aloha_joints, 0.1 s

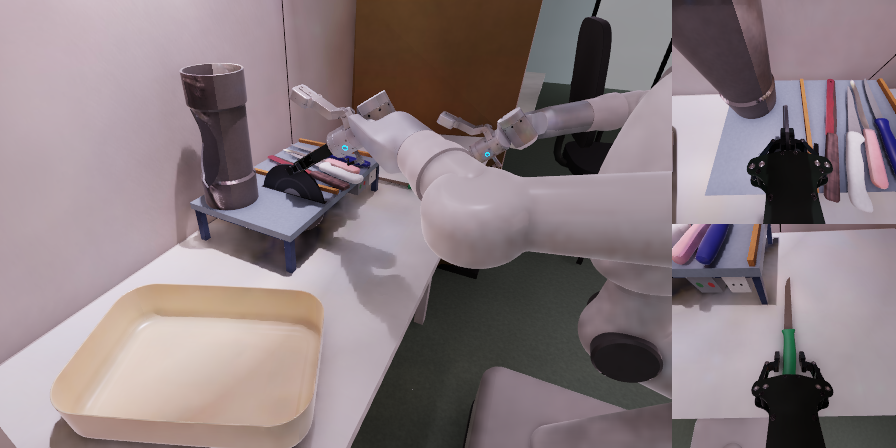R joints 4 72 -23 -119 93 28 -43, 461 -332 48, 72 -3 -69, -4 -100 0, 35. L joints -81 6 81 -56 -104 26 51, 711 11 167, 82 -4 -58, -5 -100 0, 6. Camera 257 703 541, 38 -76 -54, -89 -45 0
[-1.406, 0.102, 1.408, -0.971, -1.822, 0.458, 0.897, 0.09, 0.075, 1.259, -0.406, -2.084, 1.621, 0.494, -0.742, 0.51]

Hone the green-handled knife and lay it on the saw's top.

[-1.406, 0.102, 1.408, -0.971, -1.822, 0.458, 0.897, 0.00, 0.094, 1.210, -0.439, -2.035, 1.569, 0.502, -0.718, 0.50]
